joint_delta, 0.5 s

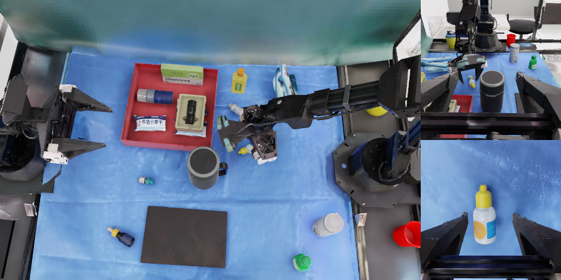R joints -15 11 39 8 35 -40, 65 -142 21, -4 14 -99, 95 32 0, 52. L joints -2 -59 69 1 -8 0, -9 186 301, -3 -100 -6, -100 3 -1, 69. Camera -272 -29 942, 35 0 -94, 3 -100 1

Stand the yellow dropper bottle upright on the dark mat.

R506500510500497498499
